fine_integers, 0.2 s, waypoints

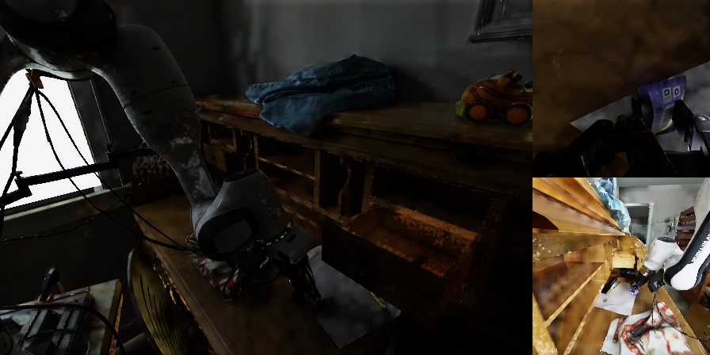R 587 -7 24, 36 -20 -91, 47 89 -1, 29. Camera 369 -393 521, 28 88 -39, 94 -33 -7
58694,-659,2444,6505,26526,-1582,2854

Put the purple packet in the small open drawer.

57010,382,6857,6549,26488,-1514,14
